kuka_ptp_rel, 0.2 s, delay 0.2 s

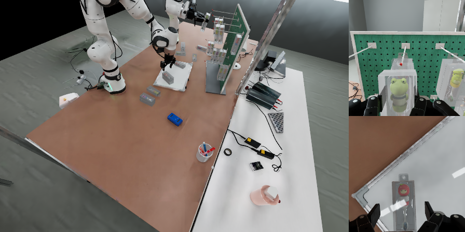R joints 11 4 31 -142 9 141 -120, 315 -199 129, -16 7 -98, 41 91 0, 76. L joints -8 8 -58 -115 89 95 -119, 498 123 467, 93 33 -18, 34 -94 0, 46. Camera 851 -1152 876, -24 55 -80, 88 47 6

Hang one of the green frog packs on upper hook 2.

R: PTP_REL {A1 0.00, A2 0.08, A3 -0.02, A4 0.05, A5 -0.05, A6 0.04, A7 0.12}
L: PTP_REL {A1 0.06, A2 0.18, A3 0.07, A4 0.01, A5 0.19, A6 0.06, A7 -0.07}
L: GRIP(5.7)
